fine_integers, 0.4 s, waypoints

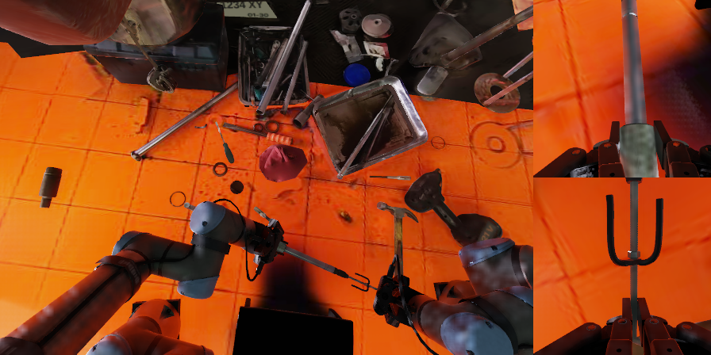R 66 -204 64, -2 -4 -100, 90 -43 0, 7. L 207 85 40, -30 -61 -73, -90 44 0, 31. Camera 263 151 755, 23 -4 -97, -5 -100 3
6594,-20435,6359,26375,16560,-562,741,20651,8469,4032,12970,-20876,5146,3073

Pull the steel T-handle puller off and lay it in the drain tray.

5646,-22456,6443,26348,16546,-623,10,20650,8464,4036,12969,-20882,5139,5
